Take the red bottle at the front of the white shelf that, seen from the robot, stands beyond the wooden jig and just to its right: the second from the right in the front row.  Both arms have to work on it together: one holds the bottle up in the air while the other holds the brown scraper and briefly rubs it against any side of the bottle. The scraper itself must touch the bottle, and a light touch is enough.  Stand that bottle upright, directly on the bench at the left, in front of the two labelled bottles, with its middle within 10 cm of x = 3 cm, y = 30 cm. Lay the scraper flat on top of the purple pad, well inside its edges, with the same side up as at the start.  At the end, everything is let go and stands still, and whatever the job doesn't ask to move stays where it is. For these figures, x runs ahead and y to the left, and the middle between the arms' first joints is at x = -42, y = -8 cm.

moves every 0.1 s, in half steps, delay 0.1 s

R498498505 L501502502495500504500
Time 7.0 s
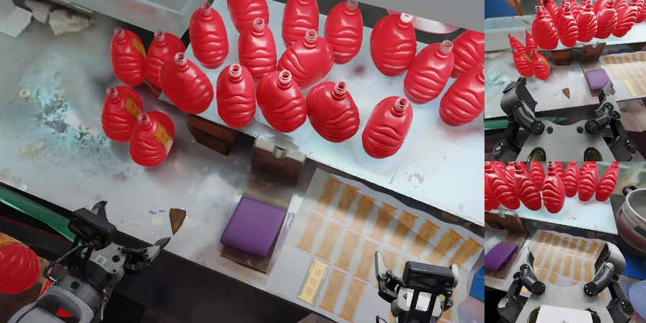C566 R576708295519527594598498481122e545699159 L453703311546527585588500452121e379677192

R493494511498498501500 L503502501487500506500
R488490521496496501500 L504496505479500512494
R485484529496494501500 L505496507472500516494
R484478533496492499494 L508490510470502517491
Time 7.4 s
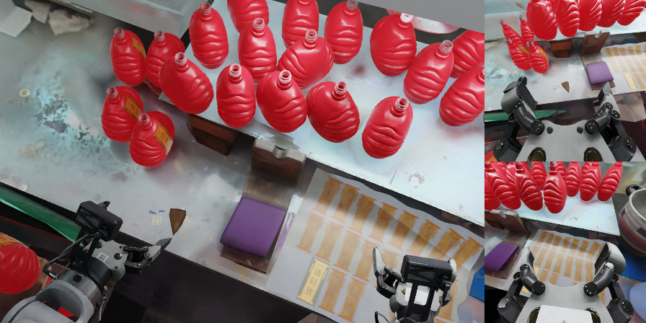C566 R574708298518529594598498482122e546700162 L453706311543542580588500453118e379679197

R483478536494492500494 L508490512470502517494
R483480536496492501493 L506490513471500519492
R483478536496492501500 L510490511471500519494
R484482533494492500495 L513490512470502517492
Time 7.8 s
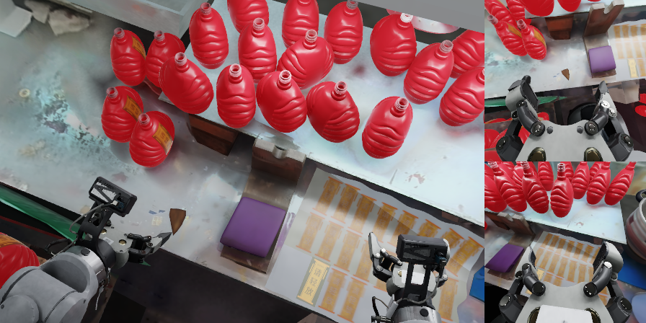C566 R571704304513533594599498487115e549702169 L454707311535566566588500453108e380685213

R483478536496492499500 L511492513470502517494
R482480534496494499495 L512492517470506517492
R482480534496494499500 L515494518468510518494e446410680
R483480536496492501495 L516492522473514520492e430368683
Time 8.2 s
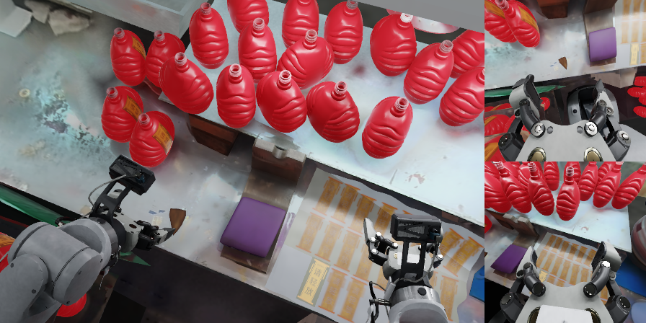C566 R568701310509537593600497492111e552703177 L455707311529582549587499451100e383688234

R483480536494492502500 L502494529478520527494
R483480536494494500500 L516494526479526520492
R481478536496494501500 L519492531483528519495
R480478534496492501495 L521492529483530519493e528416588
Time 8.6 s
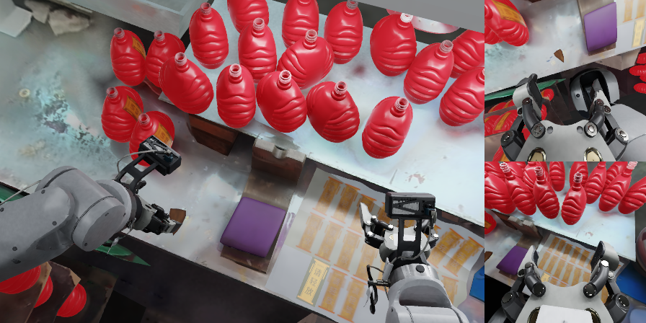C566 R566698316504541591600498496106e554703186 L459707314523593527579498439091e376666264

R482480534494492502495 L521492529484532520495
R482478534496492499494 L519492531486530522492
R481478536496492499500 L526492527486530522495
R480480534494494502495 L526492527488530521493
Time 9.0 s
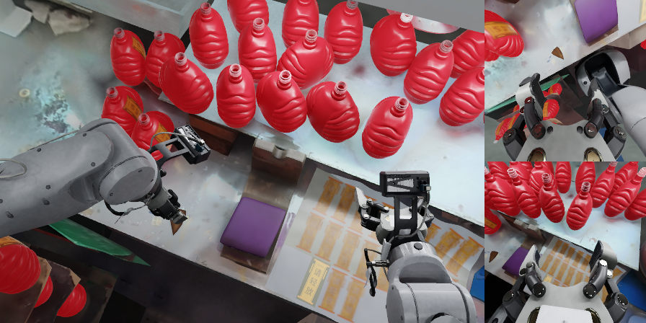C566 R562694323499545589600498502101e556701196 L464707318513599508562499421082e385650282

R480480534494494502500 L524492527491530522495
R480480534496492501495 L519498525492532520493
R481480536496492499500 L517502524494536519495
R482480534494494500495 L508516516496536512495e543462519
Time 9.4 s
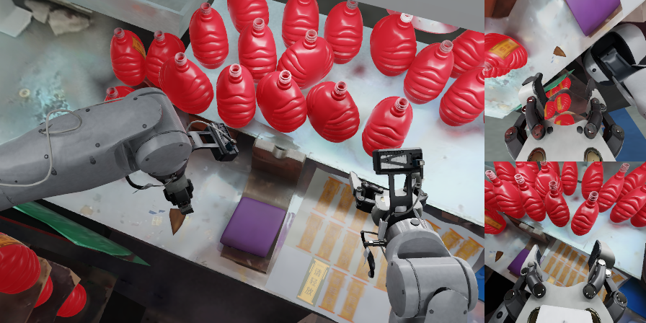C566 R559691329495548588600499506096e557699204 L469706321501600500544499410075e396638291

R480478534494492500500 L500524511500538506500
R481480536496492499495 L492530507501538502500
R482482538496494499500 L493532505500540500500
R481486536496494501495 L492536503500540500495e503482501
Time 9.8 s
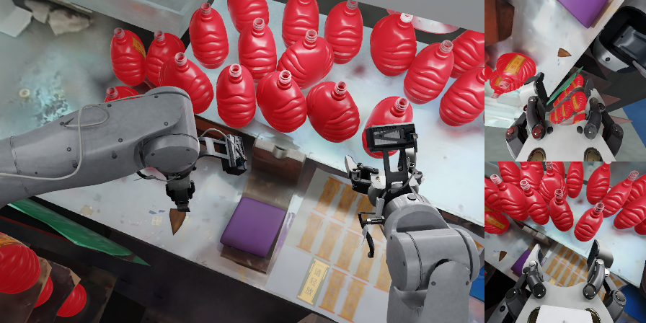C566 R556688336492552585599499511090e558695215 L469711324496600499513500401071e402633293

R481486536496494501500 L490536501500538500495e503478503
R483488538494496500495 L487530505501538502495
R483488538494496500500 L491532505500540500500
R484488539496496499495 L492534503500540500500
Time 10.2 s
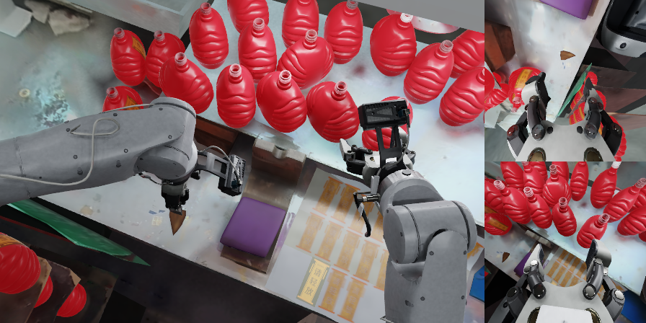C566 R553686343489555583599500514085e557690223 L468717325496600501484500401065e402632293

R486492539496496499500 L492536501500538500500
R486494539496496499495 L492536501500538500500e502502499
R487494541496498499500 L490536501498538501500e502504499
R487496541496498499495 L489534504498540501494
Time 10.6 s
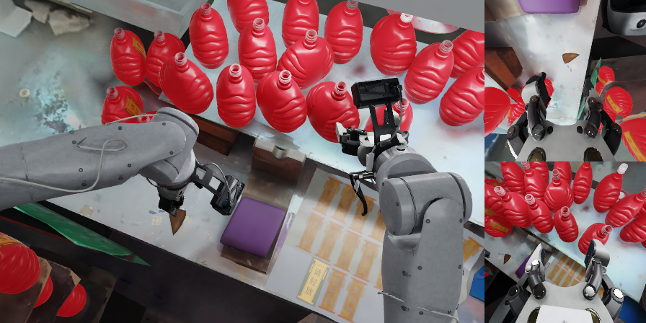C566 R551685351487558580599500515080e557685230 L466724326497600502456500410065e402634293

R487496541e502466535 L492534503499538498494
R489498540496498499495e503466533 L492536501499538498500
R492500539 L490534501498538501500e522462509
R493498534496500499500 L487532505499540503500e534450512
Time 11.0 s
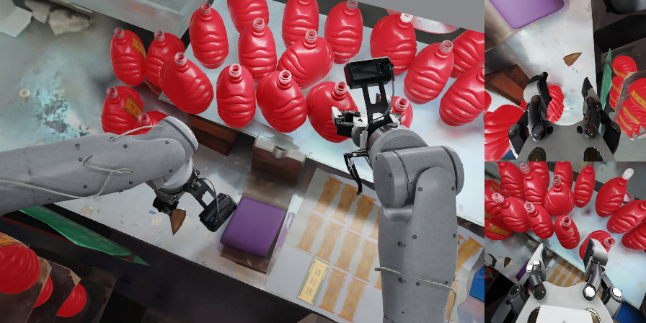C566 R550685358487561578599500516075e556679237 L466731326500600501432501426059e402635293

R492498530 L487528511503540503500
R490498527 L486530509503540501500
R491500522497500499500 L490534501498540501500e523490505
R491500518497500499495 L490536501499538503500e532484506
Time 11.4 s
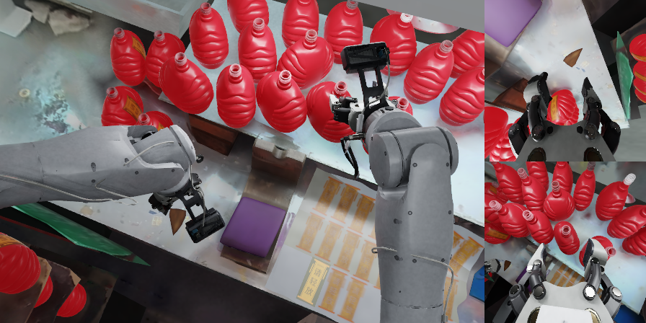C566 R549685364487562577599500516074e555674242 L464737327500600501414501449059e407630295

R493498517497498499495 L487532506501540504500
R495498515 L489530506501540502500
R496498512 L489532506498540501500
R493498511 L489530506500538500495e537488504
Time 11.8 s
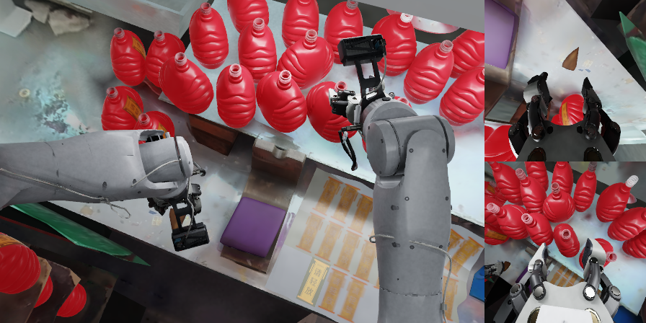C566 R548685367487564576599500516070e554670244 L463744327501600501403501476059e412628296

R494500508 L489526506501532502495e535490503
R496500506 L489516506501522504500
R496500506 L494514506501518502500
R496500506 L495514504501518502500
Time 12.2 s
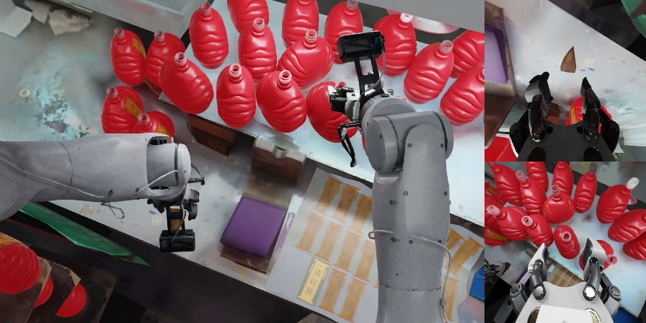C566 R548685368487564576599500516070e554669245 L462749328501600500400501496055e417627296

R495500504 L494514502501514502500
R496500506 L496512499500512500500
R496500506 L496512499498514501500
R494498506497500499500 L496514499498514501500
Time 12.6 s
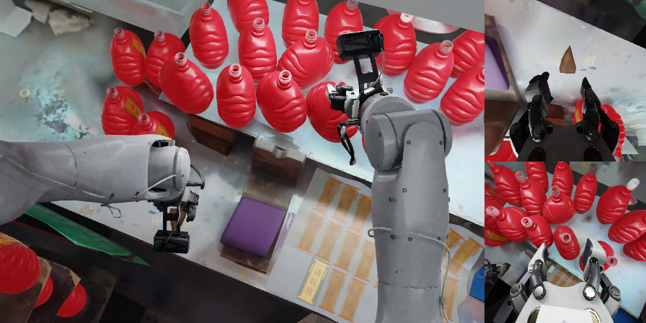C566 R548685369487564576599500516070e554668246 L461751329501600501400500507055e419628296

R494498508 L496514501500514500500
R496498506 L496508499501508502500
hold
hold
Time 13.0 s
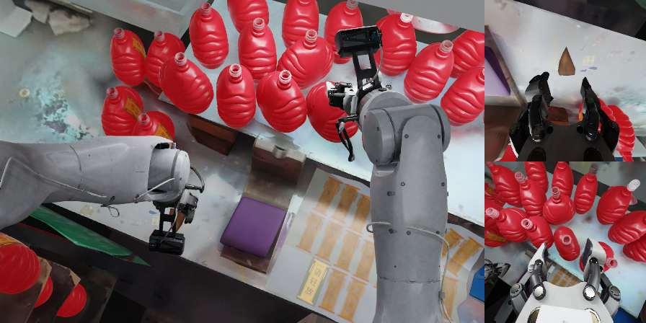C566 R547685370488564575599500516070e553666247 L461753329500600500401500514055e420629296

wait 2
R498510505500500500493 L500510500
R497520510500500500493 L500518500
R497528510500500500490 L498524501
R496528512500500500494 L498524501
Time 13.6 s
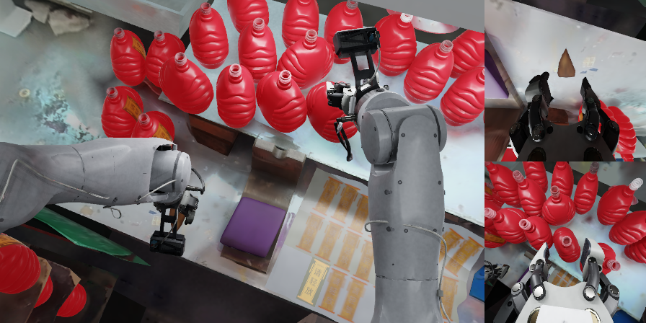C566 R547687372488564576599500516063e553666247 L461755329500600500401500514055e421630296

R498528511500498500492 L498520501500498500495
R497524510498498501495 L500516500500498500495
R499516504 L502510499
R498510505 L502508499
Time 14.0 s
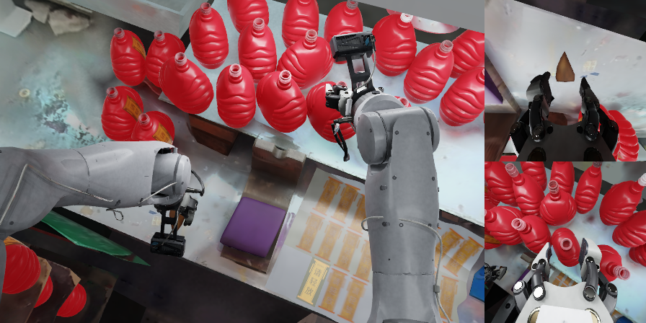C566 R547692374487564575599500516055e552665248 L460758329499600500401499513051e422633296

R498512507 L502508499
R498510505 L503506501
R497508503500500500495 L503506501
R497506503502500499495 L502508499
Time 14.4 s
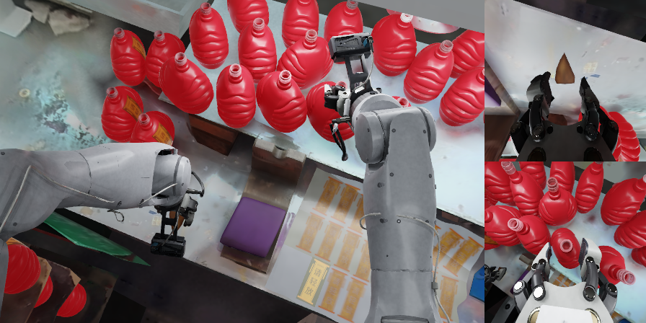C566 R547694375487564575599500516055e551664249 L460760329499600501401499513051e423634296

R499510503500500500495 L501508497
R499514503 L504508499
R499510503500500500460 L504506501499500498460
R498500501500500500460 L502504499499500498460
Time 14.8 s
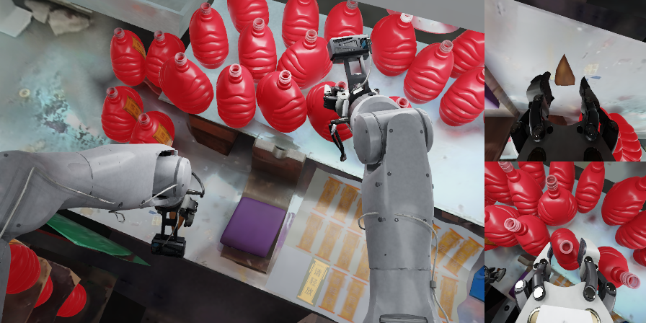C566 R547696375487564576599500516044e551663249 L460761329500600500401500513045e423635296

R498500501500500500463 L499502498500500500460
R498500501500500500477 L499502498500500500465
R498500501500500500477 L499502498500500500465
R500500500500500500477 L499502498500500500465
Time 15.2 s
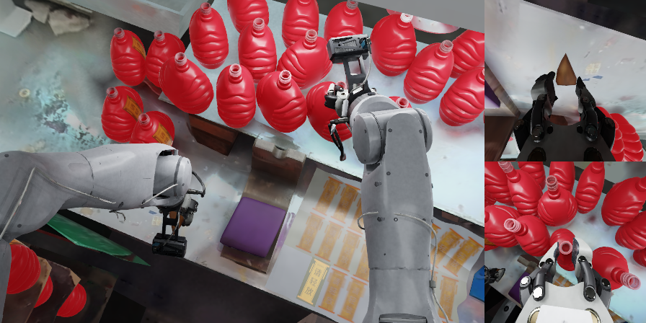C566 R547696376488564576599500516024e551663249 L461761329500600500401500513036e423635296

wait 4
R500492500 L499488498500494500490
R500486500 L499474498500486500490
R500472500 L503446501499474498490
R499458503 L506428504499468498490
R499458504 L506446506501478497490
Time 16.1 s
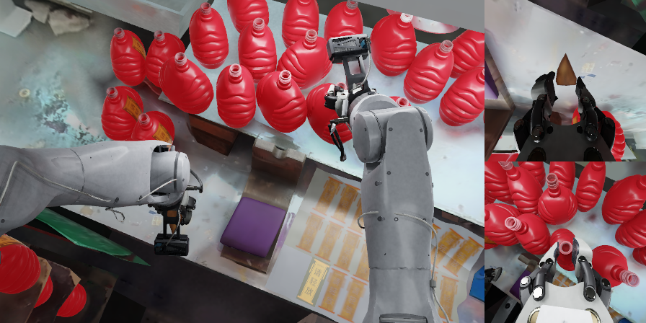C566 R546695375488566574599500516024e551663249 L460755328499600500400499500036e420632296

R501452504 L513452502499476498490
R502448499 L515446495497466499490
R505444490 L532448495496462495490
R507450478 L537460491494460494490
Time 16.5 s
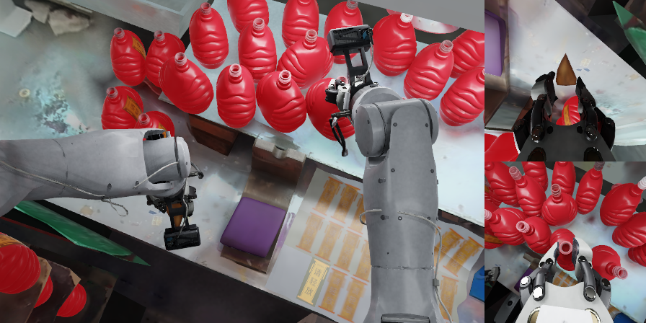C566 R546688374487566574599500517024e551663249 L462745328499600498402499478036e416627296

R510470469 L540470486492460494490e511488500
R510484463 L541476484490462495490e517486500
R510490461 L541476490492464496490
R510492461 L541474490494462496490
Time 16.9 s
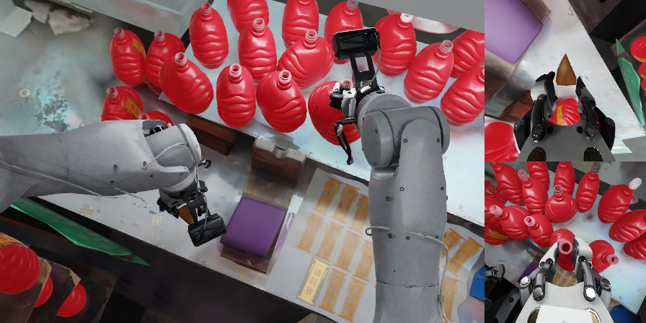C566 R546684367487565575599500517024e553669245 L469739324503600492412499452036e416625296

R510492461 L542476486494462494490
R511490460 L541478484493462492490e519474500
R511490460 L542478486493462492490e521466499
R511490460 L535474490496464495490
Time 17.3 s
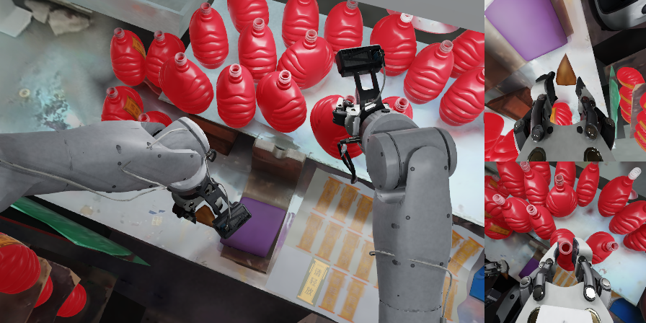C566 R547684360487565575599500517024e555675241 L477736321510599489428500431036e417624296

R510492461 L538474489495462493490
R510492461 L539476484495462493490
R511492460 L540474488497462491490
R511490460e526516472 L542474486497462491490
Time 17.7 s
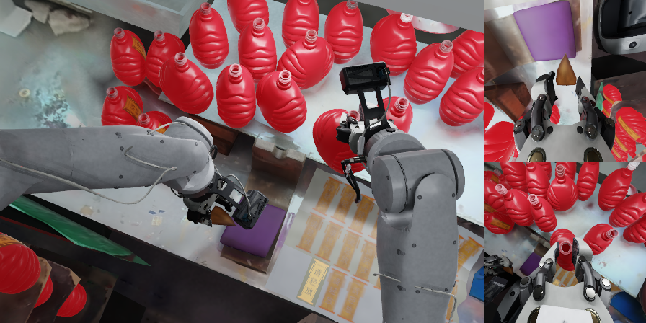C566 R548684351487565575599500517024e557681235 L485731318518598490453500412036e419619296

R510492461502500499490e532514470 L540474486497462491490
R509496459 L541474484497462491490
R509498459502496499490 L542474486498462488490
R505498460503494501490 L542474487498464488490
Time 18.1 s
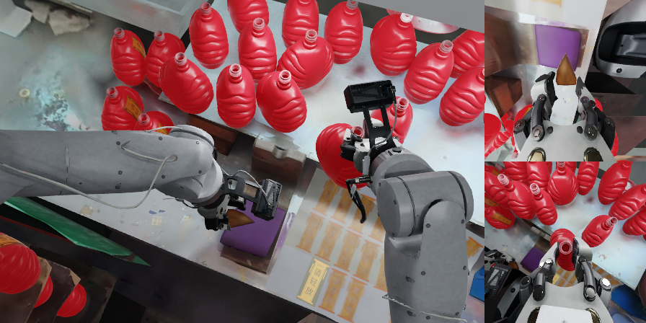C566 R548684343486565575598500518024e561684229 L493726315527596494479500402036e418617295

R508498463502494499490 L545476489497464486490
R507500466e538504468 L550478491499464484490
R505498473502496499490e544498470 L552482492501466478490e482522502
R509500476503494497490 L554486492500468477490e482530502
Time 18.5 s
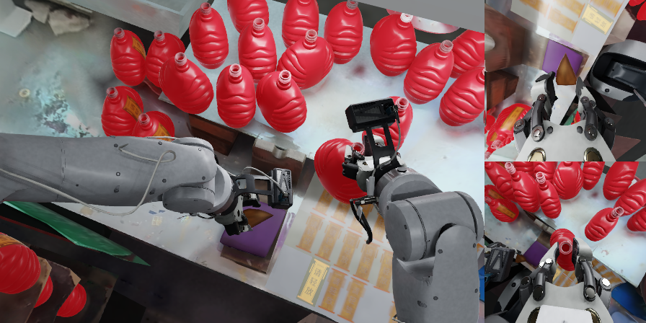C566 R548685336483565574598501522024e565687224 L503722314538593503506501400036e416618295

R508498480 L554488492502468476490
R504498482502496499490 L557488495504470475490
R504496486e530492483 L555490494504472475490
R505496490e536488483 L549492496505474477490
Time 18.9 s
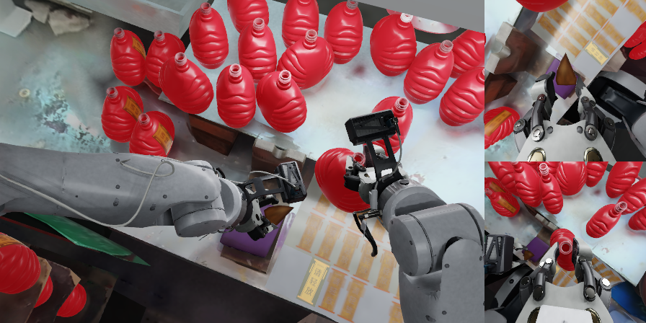C566 R548686332480565573597501525024e569687220 L514720314551585516529501404036e415623296

R509492495 L535496492503484484490
R507490495504498499490 L529498492502488489490
R503490497 L529496498504486488490
R505492496e525488491 L525496493503490490490e504528501
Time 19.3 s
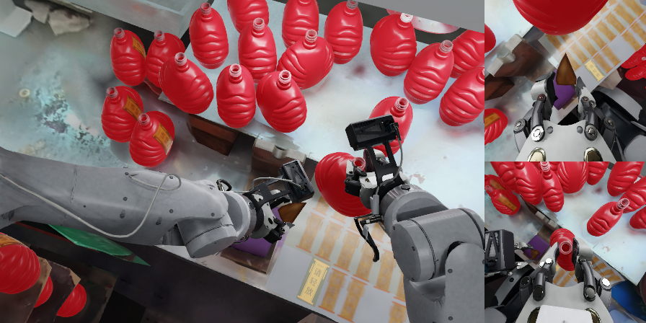C566 R548686330480565573597501526024e574685218 L521719314557578527542500409036e416628296

R505492496e530484489 L521496493502492493490e502526499
R507490495503498497490 L518496498502492493490
R506490498 L516496499502494493490
R504490499 L514496497502494495490
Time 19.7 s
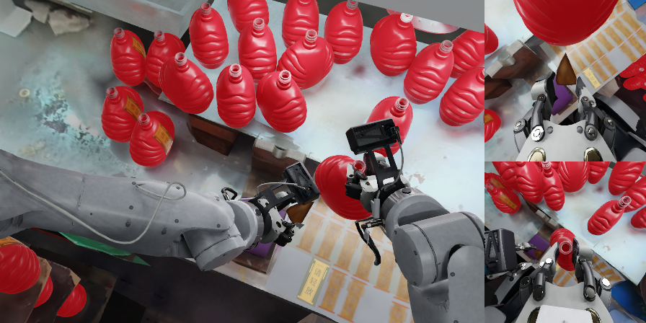C566 R548687329479565573596501527024e577684216 L524718314559574532547500412036e417633296

R503490497 L514496497502494495490
R502492495e524486490 L516496497502494495490
R502492495502498499490e528482488 L514498497502494495490
R508492497 L509498497
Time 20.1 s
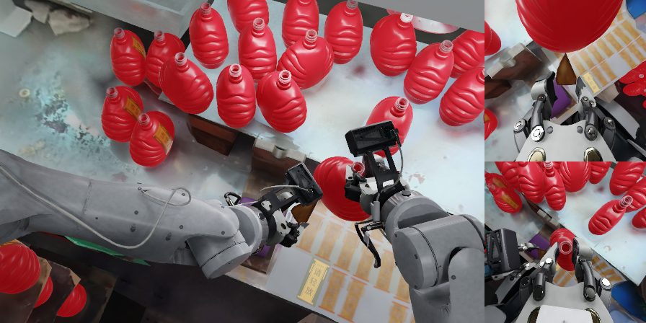C566 R547687328478565573596501528024e579683215 L527718314560572536551500414036e418635296

R507488502 L504498499
R503488501
R503488501
R503490501
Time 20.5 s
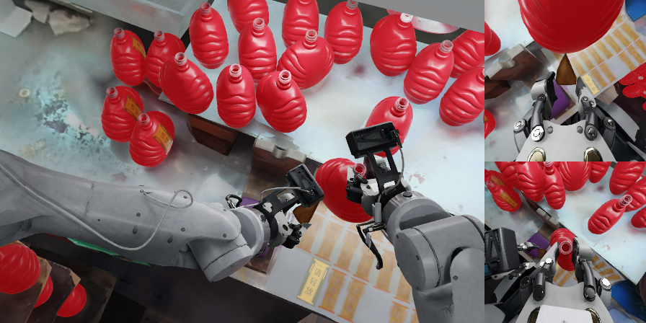C566 R548687328479565572596500528024e580682215 L527718314560571536552500415036e418635296

R503492503
R503494501
R503496501
hold
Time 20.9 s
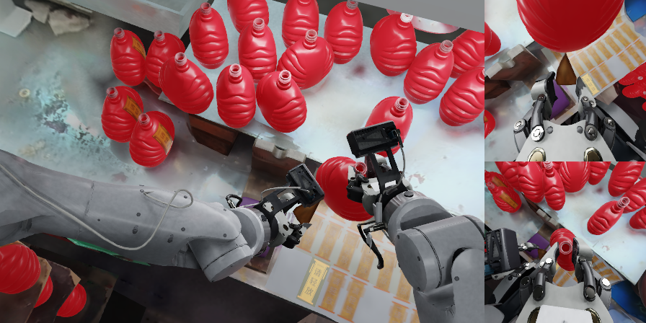C566 R548686328479565573596500528024e581682215 L528718314560571536552500415036e419635296

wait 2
L513502506
L524502513
L528504507
L525504498
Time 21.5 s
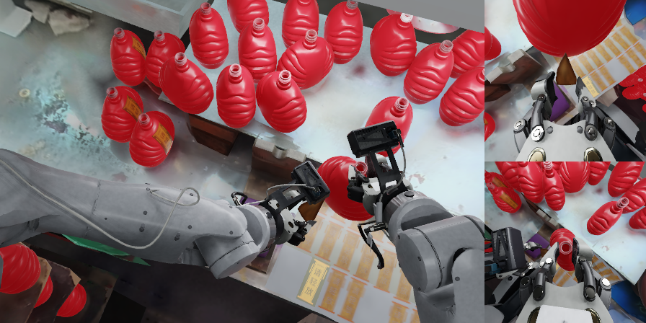C566 R548686328479565573596500528024e581682214 L531717315560571537552500415036e421636296

L521504486
L519502483
L519502483
L516500486
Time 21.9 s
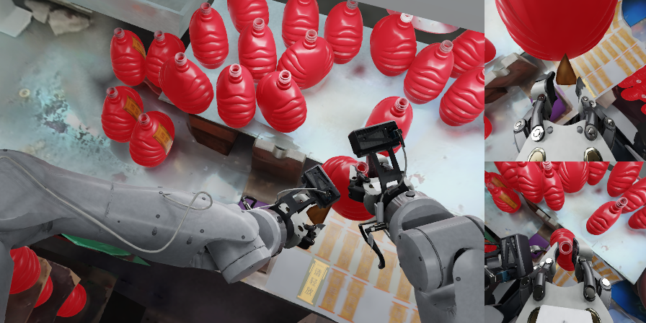C566 R549686328479565573596500528024e581682214 L534718313560571537552500415036e425637296

L504500501
L493500511
L486500520
L482500527
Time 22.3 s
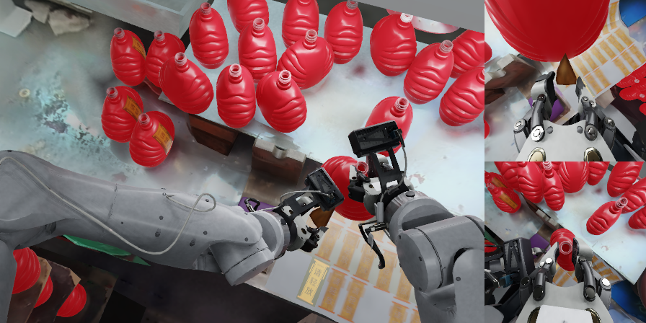C566 R549686328479565573596500528024e581682214 L536718312560571536552499414036e426637296

L485500524
L489500518e489506500
L500500506e497510499
L508500497
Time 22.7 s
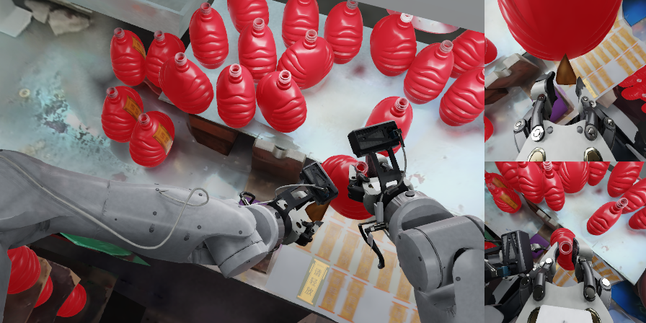C566 R549686328479564573596500528024e581682214 L533718315560571536551500414036e423637296

L509500495
L510500492
L513500489
L514498491
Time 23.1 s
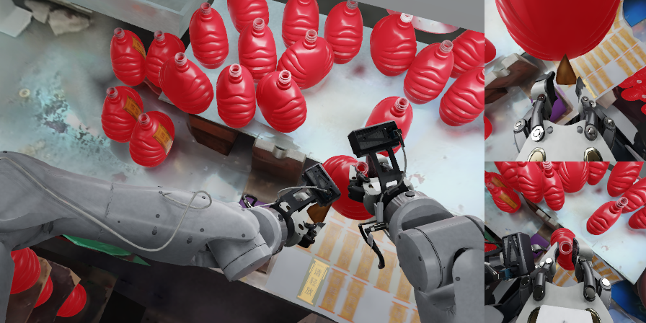C566 R549686328479565573596500528024e581682214 L535718314560571537552500415036e425638296

L513498494
L511498496
L512498498
L510498499
